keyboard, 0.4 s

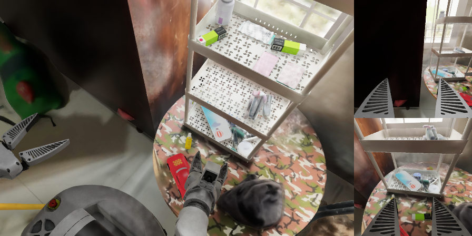R 114 833 234, 28 65 71, 92 4 -40, 86. L -358 670 279, 57 36 74, 79 -1 -61, 119. Camera 1019, 0 90 43, 100 0 0

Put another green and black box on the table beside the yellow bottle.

R> a4 r97 w23 i2 q2 x12
